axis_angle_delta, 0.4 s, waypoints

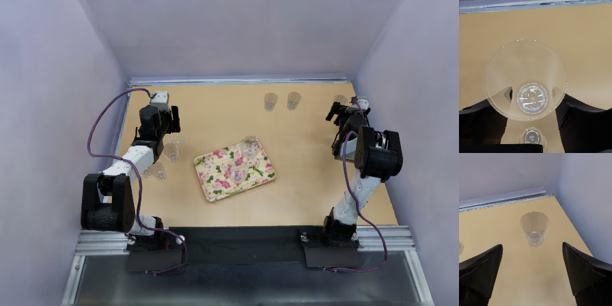R 493 -437 121, 97 -26 -4, -26 -97 0, 83. L 428 271 165, 92 -8 -39, -8 -100 0, 57. Camera -160 35 948, 48 1 -88, -1 -100 -1

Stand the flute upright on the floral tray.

right position: 0.0 0.0 0.0; gripper: 8.3
left position: 0.7 0.2 1.8; rotation: 0.01 -0.96 0.26 1.9; gripper: 1.6
